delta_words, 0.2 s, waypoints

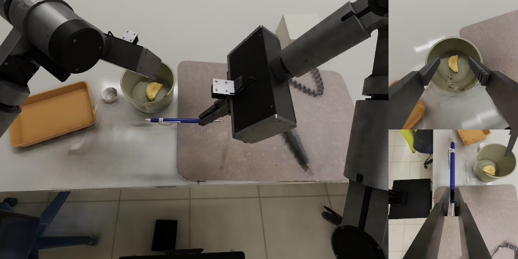R 26 383 197, -55 84 0, 1 1 100, 8. L -123 425 361, 19 87 46, 92 1 -40, 49. Camera 555, 1 91 41, 100 -1 0

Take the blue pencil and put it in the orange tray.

R right 0 tipaway 0 close 7 L right 7 up 4 near 8 cw 3
